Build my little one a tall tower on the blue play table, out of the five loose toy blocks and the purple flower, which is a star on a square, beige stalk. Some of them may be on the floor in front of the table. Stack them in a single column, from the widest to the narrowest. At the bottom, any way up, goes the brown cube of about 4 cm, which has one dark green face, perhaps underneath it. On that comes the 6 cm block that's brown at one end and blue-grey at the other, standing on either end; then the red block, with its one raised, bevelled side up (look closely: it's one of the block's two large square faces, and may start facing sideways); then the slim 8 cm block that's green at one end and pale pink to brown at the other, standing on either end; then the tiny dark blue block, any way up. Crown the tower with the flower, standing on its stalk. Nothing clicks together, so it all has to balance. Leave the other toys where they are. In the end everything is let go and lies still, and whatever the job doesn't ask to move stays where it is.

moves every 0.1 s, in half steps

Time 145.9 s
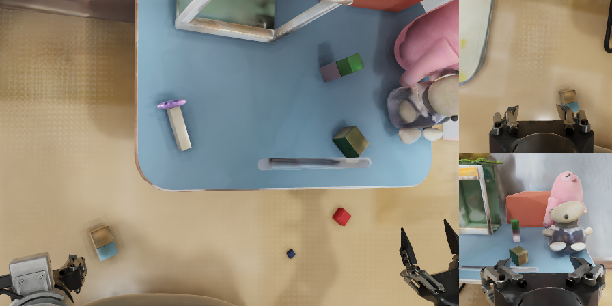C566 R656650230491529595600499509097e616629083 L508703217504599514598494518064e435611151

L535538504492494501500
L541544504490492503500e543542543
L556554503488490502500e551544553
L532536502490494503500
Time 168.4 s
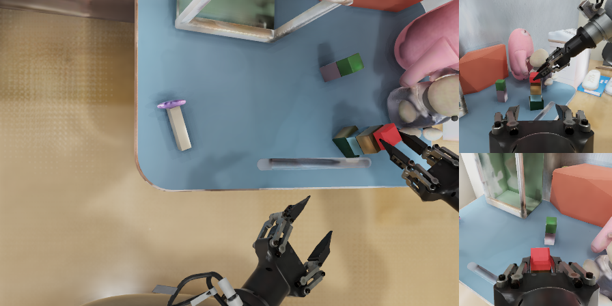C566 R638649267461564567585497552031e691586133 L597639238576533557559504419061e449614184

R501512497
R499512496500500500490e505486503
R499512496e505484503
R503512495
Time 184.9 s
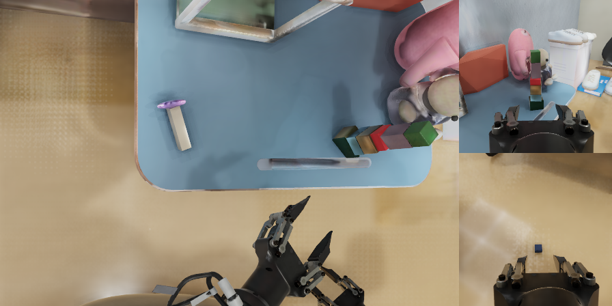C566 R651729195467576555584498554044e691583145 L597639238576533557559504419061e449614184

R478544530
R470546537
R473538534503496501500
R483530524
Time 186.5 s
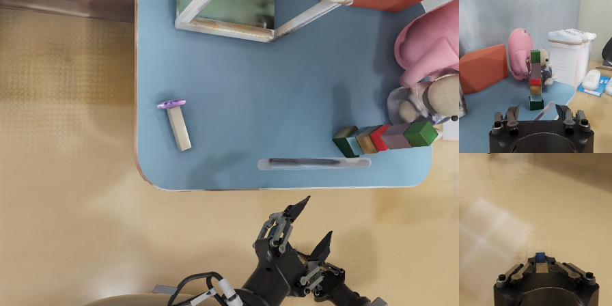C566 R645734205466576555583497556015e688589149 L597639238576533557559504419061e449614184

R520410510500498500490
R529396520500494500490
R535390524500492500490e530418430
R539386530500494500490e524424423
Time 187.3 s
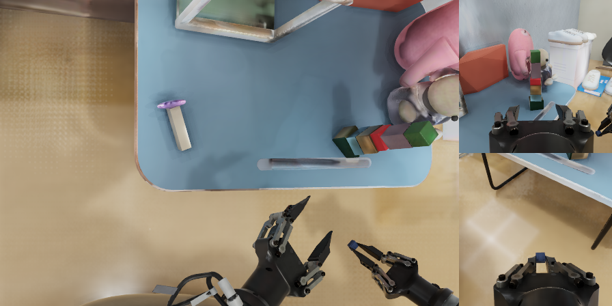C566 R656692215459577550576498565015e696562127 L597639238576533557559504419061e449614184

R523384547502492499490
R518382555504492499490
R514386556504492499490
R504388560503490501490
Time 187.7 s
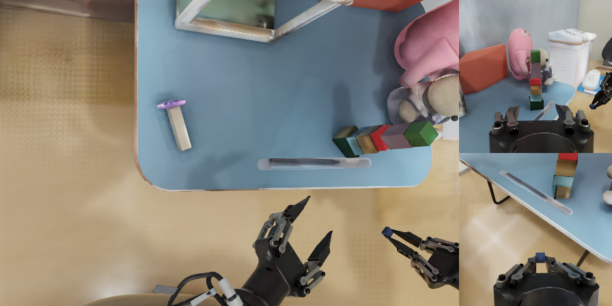C566 R658670225456577547572499570015e696558120 L597639238576533557559504419062e449614184

R497388562503490501490
R490392568504490499490
R482396569504490499490
R467400574502490499490
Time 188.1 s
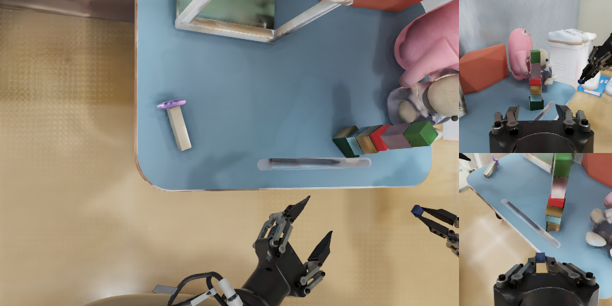C566 R656650237453577544567498574015e696559123 L597639238576533557559504419062e449614184

R462404577502490499490
R454408578503490501490
R452412578503490501490e500524565
R450416579502490499490e497526575
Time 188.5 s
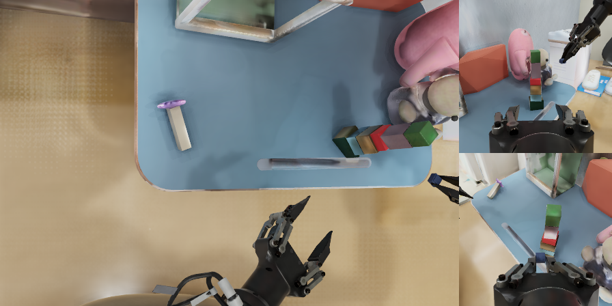C566 R648633251451577540562499579015e696561134 L597639238576533557559504419062e449614184

R447408584504490501490
R451422577504492501490
R456444567503492501490
R473478540
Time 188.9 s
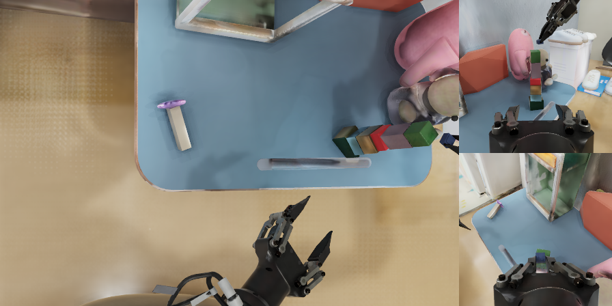C566 R639620265448576539557497582015e695563148 L597639238576533557559504419062e449614184

R488500521
R496514508
R496516506
R496516506
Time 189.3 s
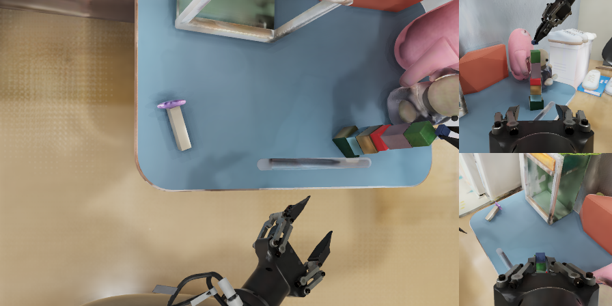C566 R638622267448576539557497582015e694564151 L597639238576533557559504419062e449614184

R497512503
R498506501
Re501490502
Re501490502
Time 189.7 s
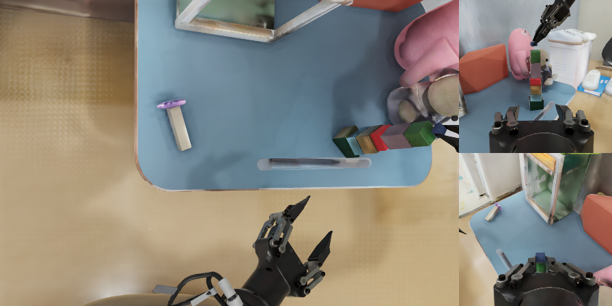C566 R637622267448576539557497582015e694563151 L597639238576533557559504419062e449614184

R502504499
R502504499
hold
hold
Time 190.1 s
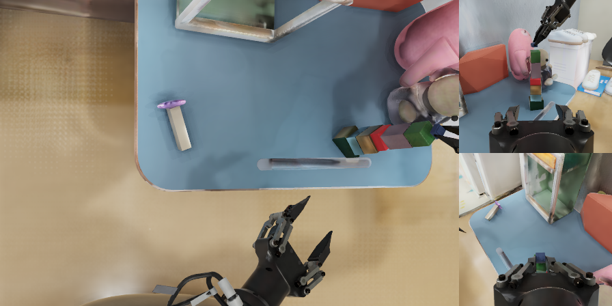C566 R637623267448576538557497582015e694563151 L597639238576533557559504419062e449614184

R500502500
R502508499
R502512499500498500490
R502512499
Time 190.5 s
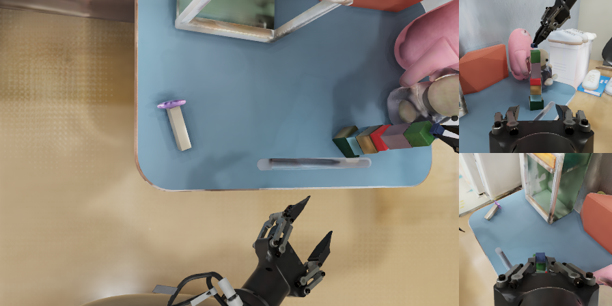C566 R638624267448576539557497582015e694563151 L597639238576533557559504419062e449614184

R501512497
R499510496
R499510498
R500510500e499488504
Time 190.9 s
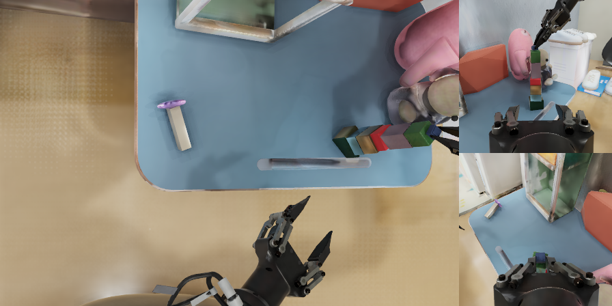C566 R638625267447576538556497583015e694563151 L597639238576533557559504419062e449614184

R500506500e499488504
R499506498
R499504498
hold
hold
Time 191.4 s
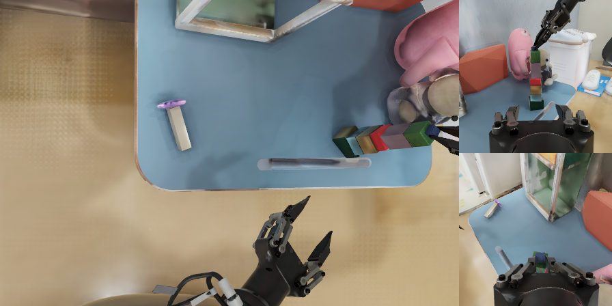C566 R638626267448576538556497583015e694562151 L597639238576533557559504419062e449614184

R499502498498500501529
R500502500498500501529
R500502500500500500524
R498498501500500500507
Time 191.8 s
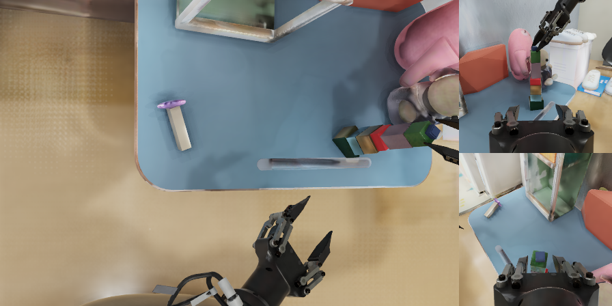C566 R638626267448576538556498583042e694562151 L597639238576533557559504419062e449614184

hold
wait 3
R514478491
R528458483
R504454473501508497500
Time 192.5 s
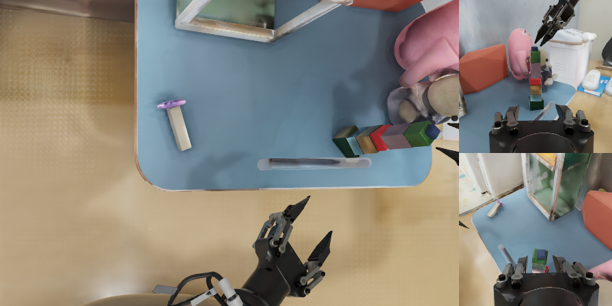C566 R640621265448577538558498582042e695560149 L597639238576533557559504419062e449614184

R468464464499514496500
R454476467499508498500
R449492479499508498500
R440506483499512498500
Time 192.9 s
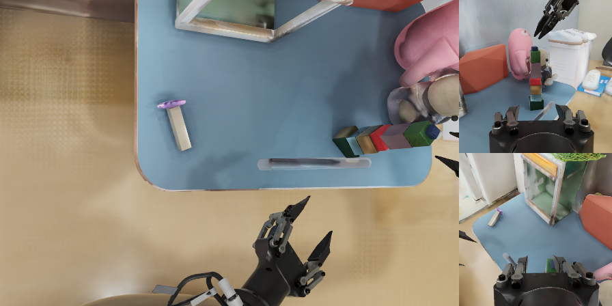C566 R631616261452576543565497576042e695557145 L597639238576533557559504419062e449614184

R428524471496512495500
R450532470492506496500
R452538473492504494500
R444530489494512496500
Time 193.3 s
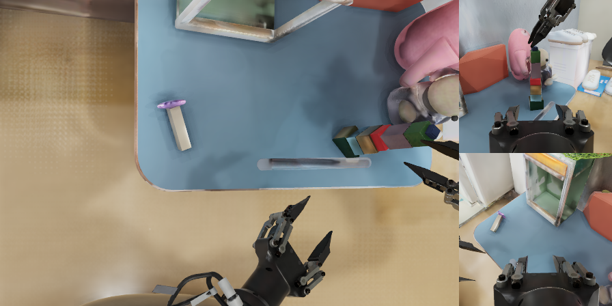C566 R620619258457578545571498571042e694545147 L597639238576533557559504419062e449614184

R425530482492510494500
R448528483494506496500e481456540
R449528491494504494500
R444534497491510492500
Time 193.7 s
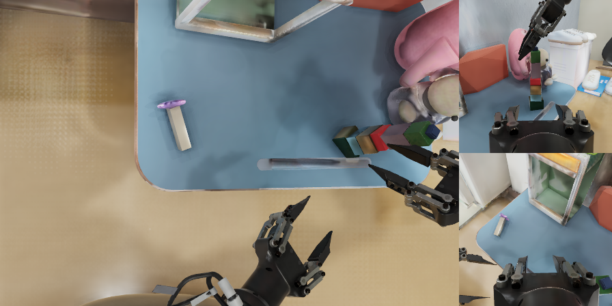C566 R609624257463581545576499565042e690537157 L597639238576533557559504419062e449614184

R427536494489508493500
R446520496494504496500
R448522502494504496500e456454565
R443530506492510494500e438444583
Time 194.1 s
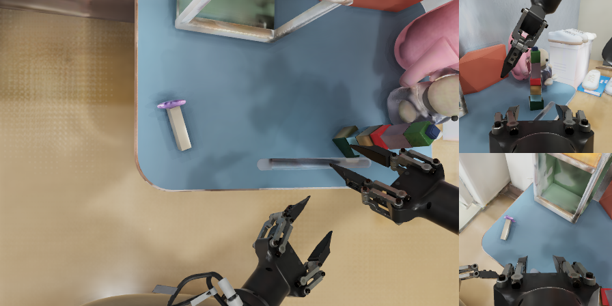C566 R597629257468585542580500560042e683532170 L597639238576533557559504419062e449614184

R439542505490510488500
R457532503493504492500
R454528506492504494500
R448532515489510493500e417464575
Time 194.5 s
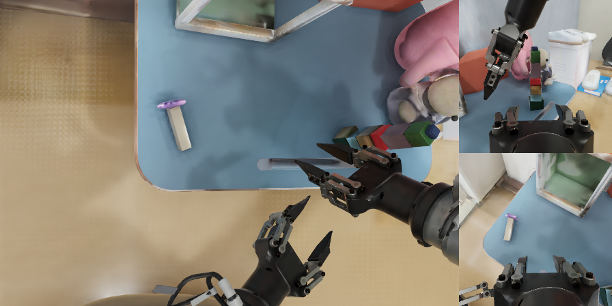C566 R587635258474589538584501554042e672527184 L597639238576533557559504419062e449614184

R433538515489510491500e397462585
R459530511494506489500
R459534511493504492500
R450540514489508493500
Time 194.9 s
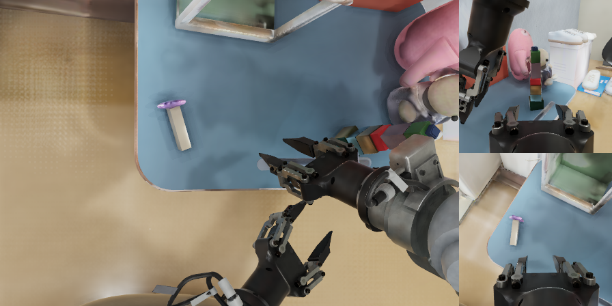C566 R578642260482592533587500549042e656523197 L597639238576533557559504419062e449614184

R439542520487510492500e401500563
R454526515492506494500e423494541
R460528519493506492500
R459538517491508492500
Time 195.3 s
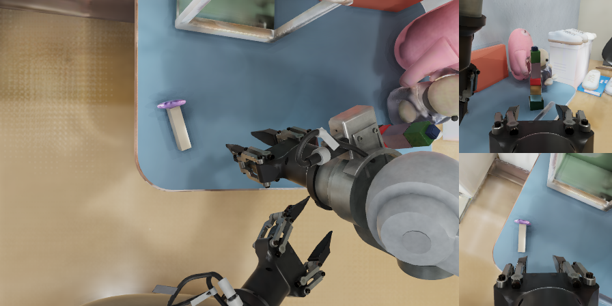C566 R568648263487595527590500544042e642525206 L597639238576533557559504419062e449614184

R451538518491506492500
R457528516492506494500e460552534
R475516512497504497500e492548520
R475512508496504499500
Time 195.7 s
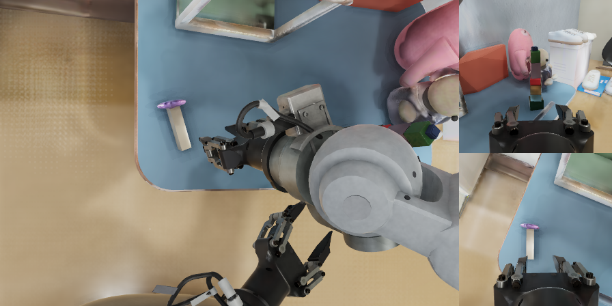C566 R561654265492597522591498540042e634533212 L597639238576533557559504419062e449614184

R480510509495504497500
R478514509e488540514
R483512507497502499500e500546513
R484510503496504499500
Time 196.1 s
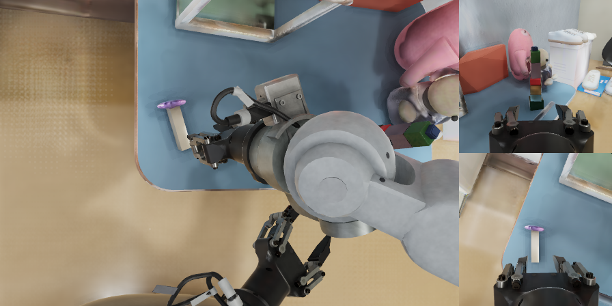C566 R558657266494598520592498539042e631539214 L597639238576533557559504419062e449614184

R487504511
R485508505497502499500e496534508
R488510502e501542508
R489506504
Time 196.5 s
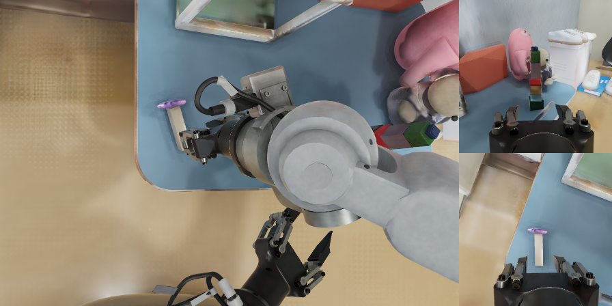C566 R555658267495598518593498538042e630544216 L597639238576533557559504419062e449614184

R496500506
hold
hold
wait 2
R499528504
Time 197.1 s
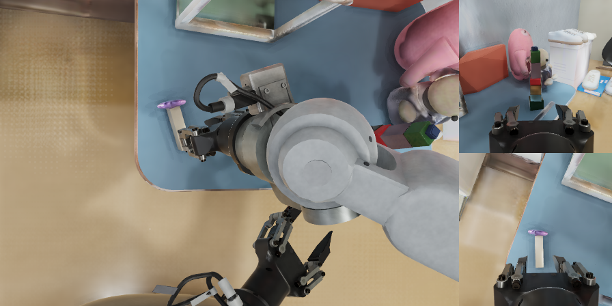C566 R555659268495598519593498537042e630546216 L597639238576533557559504419062e449614184

R496554508
R497562505
R500552506e497560505
R500538506e503554501
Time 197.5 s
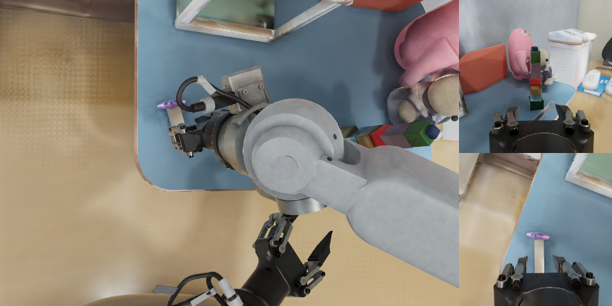C566 R554669269495598519593497538042e628554217 L597639238576533557559504419062e449614184

R495530504
R499520509500500500489
R497520503498500501489
R498512501498500501468
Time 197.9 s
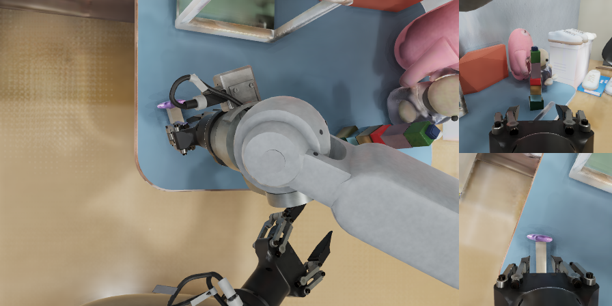C566 R554673270495598518593498538029e627559217 L597639238576533557559504419062e449614184

R502506499500500500474
R502502499500500500483
R502502499500500500493
R502502499500500500493
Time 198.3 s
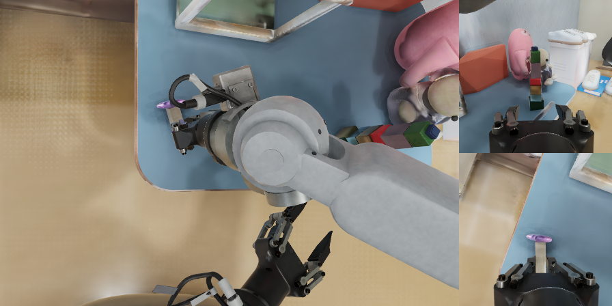C566 R554674270495598518593498538016e627559217 L597639238576533557559504419062e449614184

R502502499500500500492
R504480499
R504456499
R524434503508496506490
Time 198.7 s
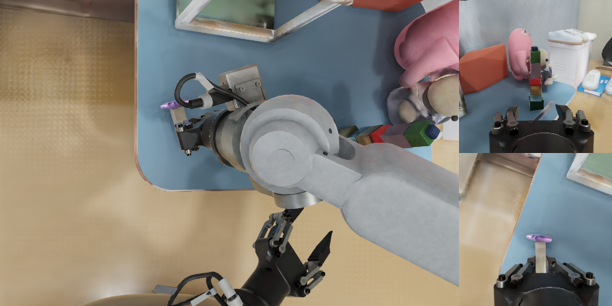C566 R555669270494598519592498538016e631556216 L597639238576533557559504419062e449614184

R541424504517492513490e599462468
R568428497523490520490e634462447
R578430494526488523490
R587438489526488521490
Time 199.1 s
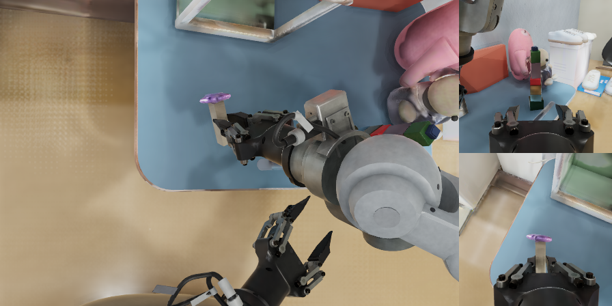C566 R567654271479591535588503546016e654549206 L597639238576533557559504419062e449614184

R587444489524490522490
R585446492524490524490e616478398
R588444493526490523490e607480388
R592448492526490521490
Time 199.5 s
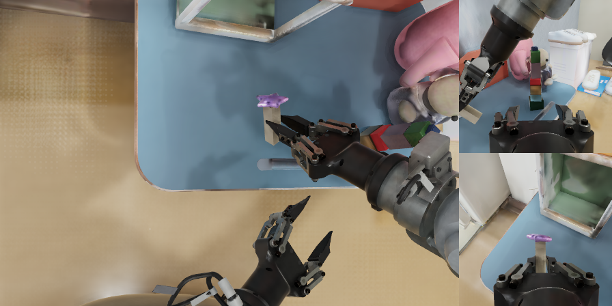C566 R582643270461578548582507556016e676546186 L597639238576533557559504419062e449614184

R590448492526490523490
R591446496526492523490
R593446495526492523490
R592446498526492523490
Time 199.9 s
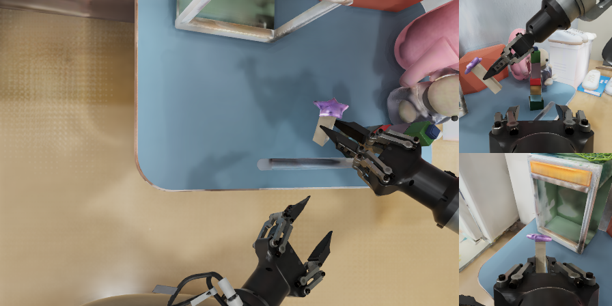C566 R597632268443560557575509566016e690549163 L597639238576533557559504419062e449614184

R595446501526492521490
R595446503528492521490e526532410
R595446503528492522490e520534424
R596442505528492522490
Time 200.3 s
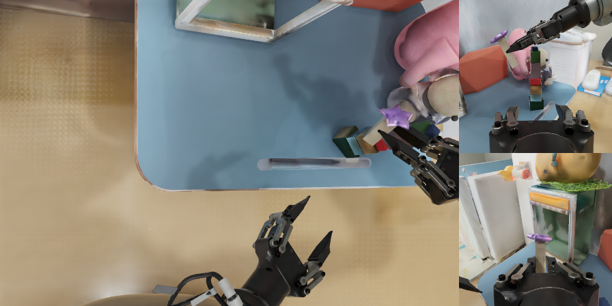C566 R613621267430537560567507574016e695554147 L597639238576533557559504419062e449614184

R597440509528492521490
R592448506528492521490
R592452506528492521490
R573470504521494514490
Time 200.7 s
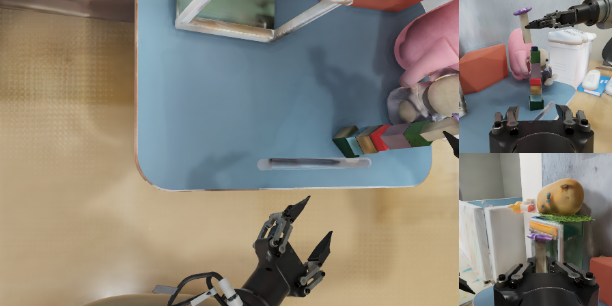C566 R630610267421514560560502580016e696557144 L597639238576533557559504419062e449614184

R553486508513498508490
R531490505511496507490
R525492505508496506490
R516502505e498518507
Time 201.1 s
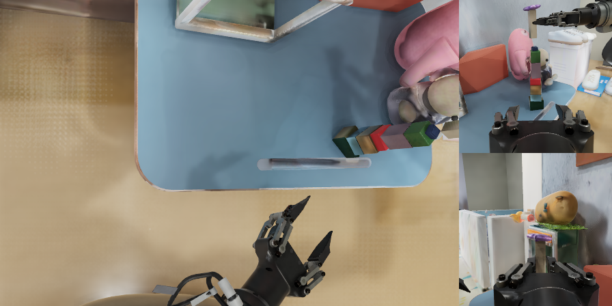C566 R636609267419506558558500581016e695558146 L597639238576533557559504419062e449614184

R508508504503500501490e499518503
R506506504
R508506504504500501490
R505510503
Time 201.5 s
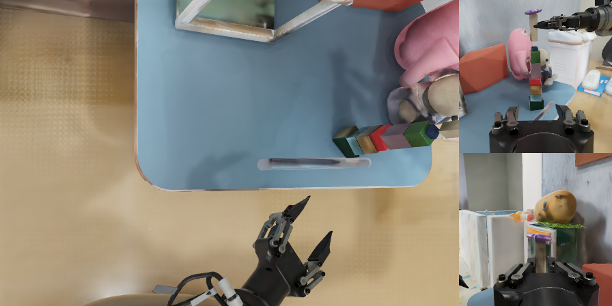C566 R637611267419505558558499581016e695561147 L597639238576533557559504419062e449614184

R503508503
hold
hold
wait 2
R500502500
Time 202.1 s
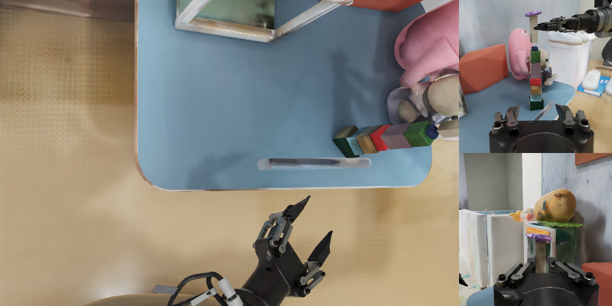C566 R638612267419505558558499581016e695561148 L597639238576533557559504419062e449614184

R500506500501500502490
R500508500
R500510500
R500508500
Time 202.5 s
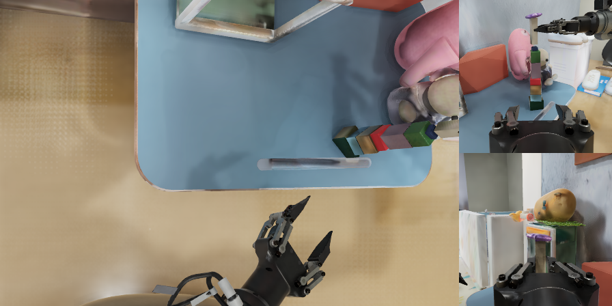C566 R638614267419504558558499581016e695562149 L597639238576533557559504419062e449614184

R500510500
R499508498
R499508498
R500506500e499512498
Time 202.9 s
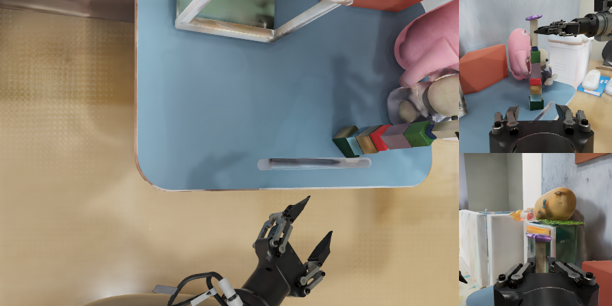C566 R638615267419504558558499581016e695562149 L597639238576533557559504419062e449614184

Re499512498
hold
hold
hold
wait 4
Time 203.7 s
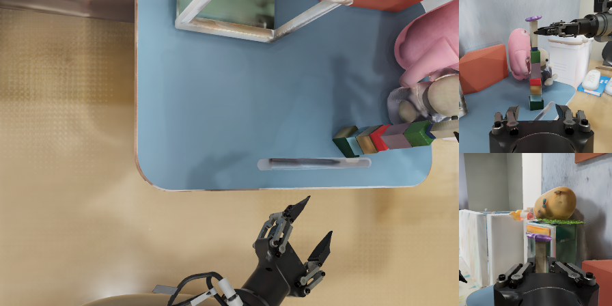C566 R638615267419504558558499581016e695563149 L597639238576533557559504419062e449614184

R502500499500498500529
R502500499500498500529
R501500502500500500523
R496498501501500502507
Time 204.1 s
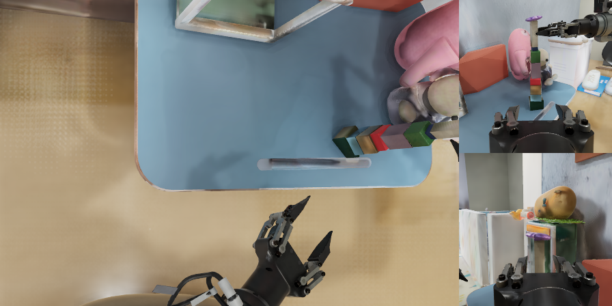C566 R638615267418504558558499582043e695563149 L597639238576533557559504419062e449614184

hold
hold
hold
R515496489
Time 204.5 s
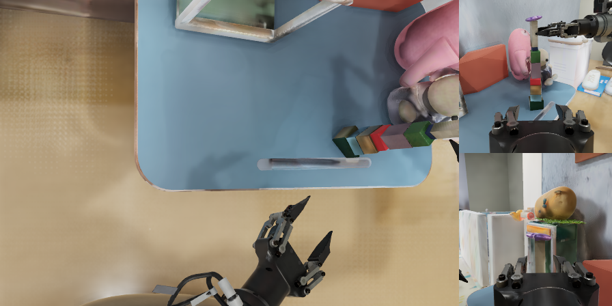C566 R638615267418503557557499582044e695563148 L597639238576533557559504419062e449614184

R531494480
R552494471
R560494466
R568496462
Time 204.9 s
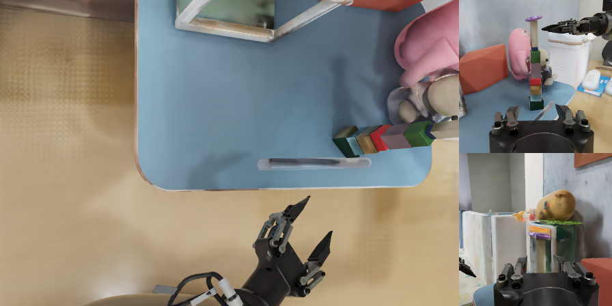C566 R646614261418503557557500582044e695563144 L597639238576533557559504419062e449614184

R564498463
R553500470e504504465
R532500483e503506476
R528494489
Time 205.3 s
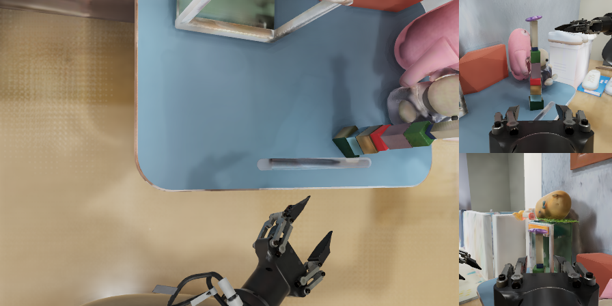C566 R655614255418503557557499582044e696563139 L597639238576533557559504419062e449614184

R525494486
R529502485
R523502486
R520502489
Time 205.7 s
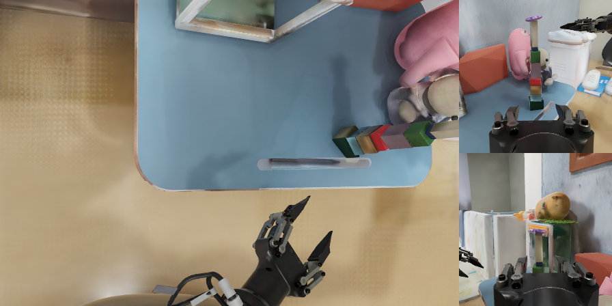C566 R659613253418503557557499582044e696563138 L597639238576533557559504419062e449614184

R516500491
R517500493
R516500491
R516502491
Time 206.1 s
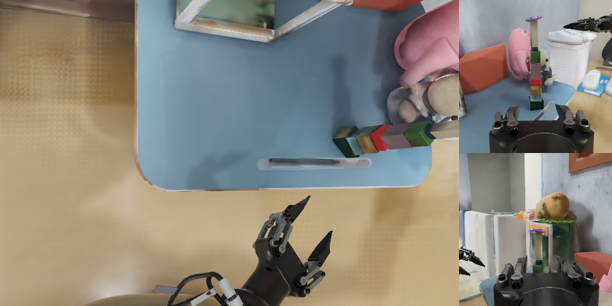C566 R661613251418503557557499582044e696563137 L597639238576533557559504419062e449614184

R511502494
R506500498
hold
hold
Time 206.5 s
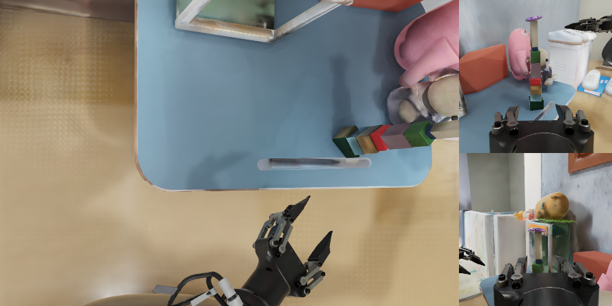C566 R662614251418503557557499582044e696563137 L597639238576533557559504419062e449614184

hold
hold
hold
hold
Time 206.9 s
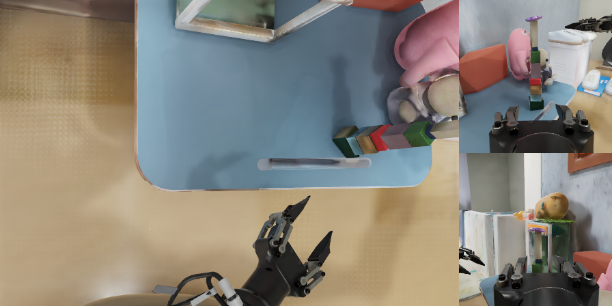C566 R662614251418503557558499582044e696563137 L597639238576533557559504419062e449614184

hold
hold
hold
hold
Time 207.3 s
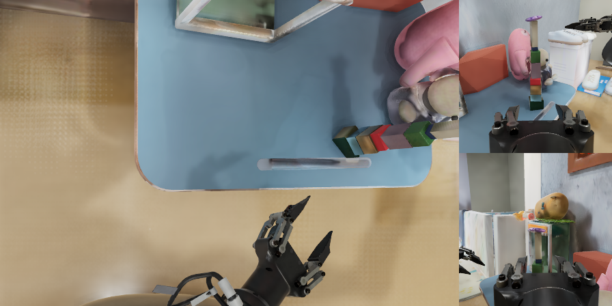C566 R662613251418503558558499582044e696563137 L597639238576533557559504419062e449614184

hold
hold
hold
hold
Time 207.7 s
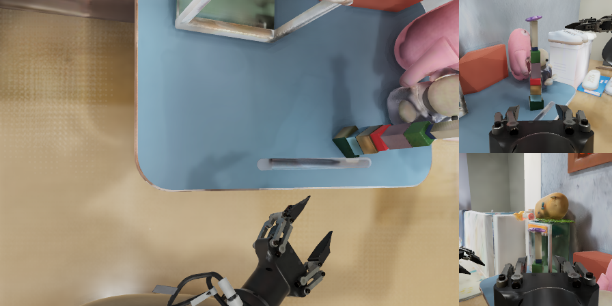C566 R662613251418503558558499582044e696563137 L597639238576533557559504419062e449614184

done
